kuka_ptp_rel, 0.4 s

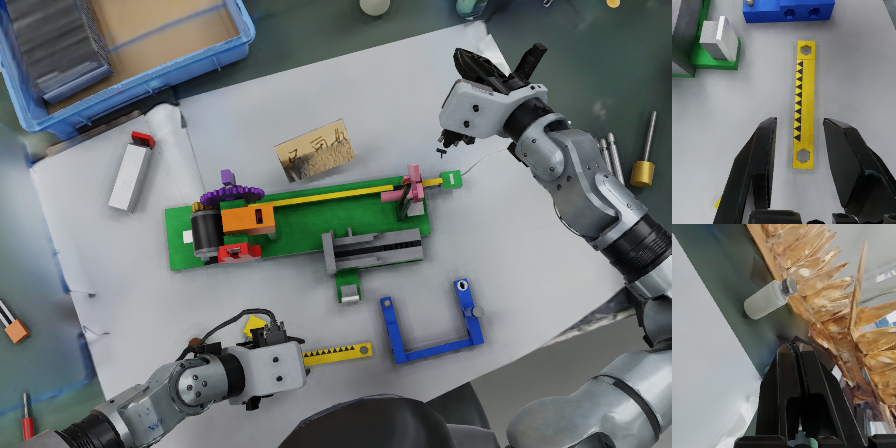R joints -42 -72 28 -5 21 17 12, 407 -225 169, 90 23 -36, 43 -49 76, 0. L joints -89 84 -118 -38 -43 3 -18, 140 56 40, -7 -69 -72, -99 12 -3, 30. Camera 155 4 824, 17 -5 -98, -30 -95 0

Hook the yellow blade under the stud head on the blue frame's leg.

L: PTP_REL {A1 0.24, A2 -0.50, A3 0.18, A4 0.19, A5 -0.12, A6 0.15, A7 0.30}
L: GRIP(31.0)
